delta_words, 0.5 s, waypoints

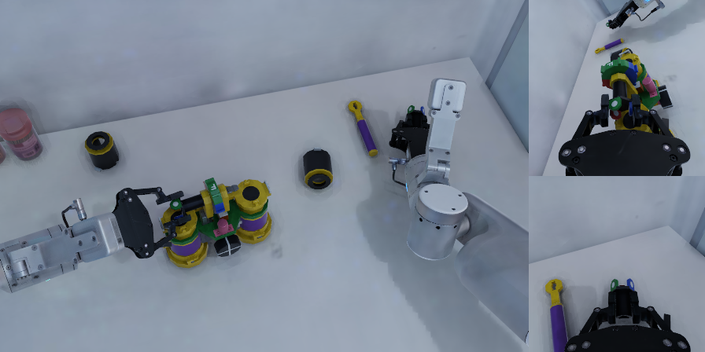R 251 706 559, 13 36 92, 99 0 -14, 17. L -116 615 344, 84 22 49, 33 50 -80, 25. Camera 744, 0 84 54, 100 0 0

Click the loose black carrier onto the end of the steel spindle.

R left 56 up 19 near 193 ccw 17 close 17 L tipaway 0 close 25
